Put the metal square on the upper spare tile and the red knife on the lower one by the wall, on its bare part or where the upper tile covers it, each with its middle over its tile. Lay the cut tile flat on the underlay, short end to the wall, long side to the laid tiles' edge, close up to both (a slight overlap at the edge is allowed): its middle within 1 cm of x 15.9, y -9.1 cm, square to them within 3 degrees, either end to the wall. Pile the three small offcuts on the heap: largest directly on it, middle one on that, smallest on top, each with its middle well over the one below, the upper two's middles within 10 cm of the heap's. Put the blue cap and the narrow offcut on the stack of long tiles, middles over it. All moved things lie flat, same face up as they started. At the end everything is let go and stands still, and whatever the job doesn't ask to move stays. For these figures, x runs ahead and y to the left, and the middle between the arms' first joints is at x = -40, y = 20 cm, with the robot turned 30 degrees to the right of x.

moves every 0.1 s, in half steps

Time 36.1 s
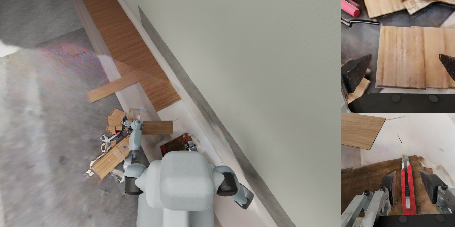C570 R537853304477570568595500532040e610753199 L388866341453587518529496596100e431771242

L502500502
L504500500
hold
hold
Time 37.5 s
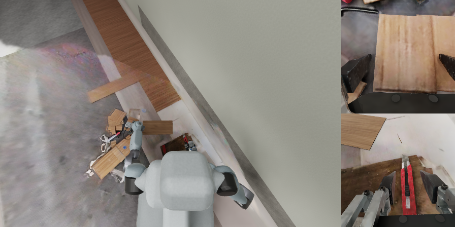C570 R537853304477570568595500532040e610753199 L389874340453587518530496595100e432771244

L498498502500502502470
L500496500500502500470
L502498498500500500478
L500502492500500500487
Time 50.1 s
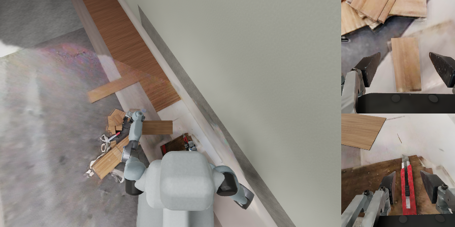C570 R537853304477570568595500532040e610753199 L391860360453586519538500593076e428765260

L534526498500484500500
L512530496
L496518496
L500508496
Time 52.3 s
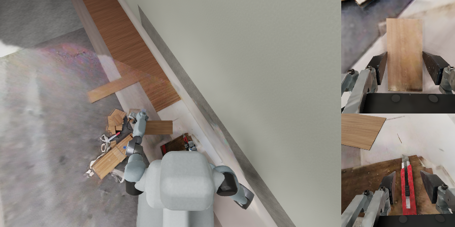C570 R537853304477570568595500532040e610753199 L395872361452586516532500595055e434763268

L500504494
L500504496
L500504496
L500480496
L500456496
L460428508504514500490
L424414515504528500490
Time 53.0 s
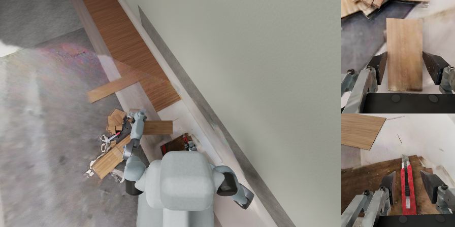C570 R537853304477570568595500532040e610753199 L391864359454587518539501592055e428764262

L376442507504540502490
L368476513504548500490
L360496497500550502490
L362500497500552504490
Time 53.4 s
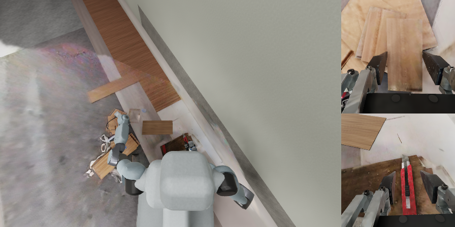C570 R537853304477570568595500532040e610753199 L365859362465587536569498572055e408757254

L398520493498534504490
L432534491496514502490
L480534502
L488524500
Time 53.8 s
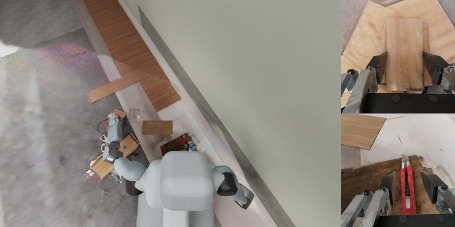C570 R537853304477570568595500532040e610753199 L354865360468587538577500564055e403752258

L498512504
L500500506
L498496506
L500496506
L500496506
L500496506
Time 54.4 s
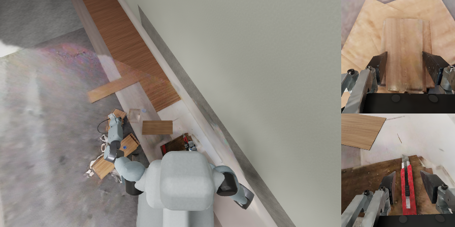C570 R537853304477570568595500532040e610753199 L354867360468587538577500564055e405752260

L500496506
L500496504
hold
hold
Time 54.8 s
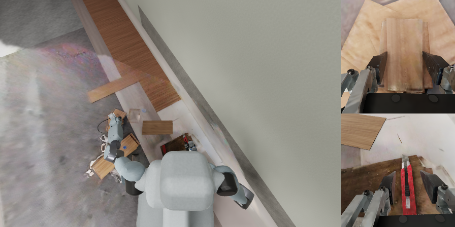C570 R537853304477570568595500532040e610753199 L354866361468587538577500564055e405752260

hold
hold
L498500500500500500515
L498500500500500500515
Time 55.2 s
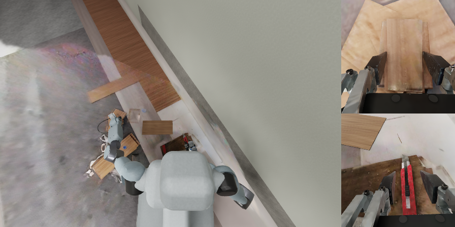C570 R537853304477570568595500532040e610753199 L354866361468587538577500564056e405752260

L498500500500500500512
hold
hold
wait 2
L504480498
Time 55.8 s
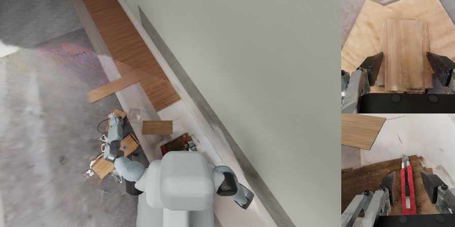C570 R537853304477570568595500532040e610753199 L354866361468587538577500564068e404751259

L510462496
L552464491504522500500
L596474483508542500500
L626494465506554502500
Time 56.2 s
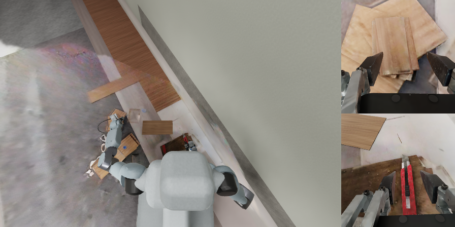C570 R537853304477570568595500532040e610753199 L364859358475585546587499549068e397750246

L638500465508558500500
L642504463506556500500
L636504459506554502500
L640502461506556500500
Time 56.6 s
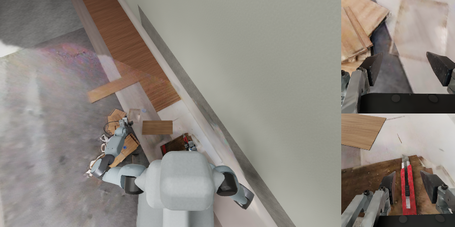C570 R537853304477570568595500532040e610753199 L388858353492582557599499515068e391746235

L636504457506556500500
L632502461506556500500
L634504457506554500500
L632502461506554500500
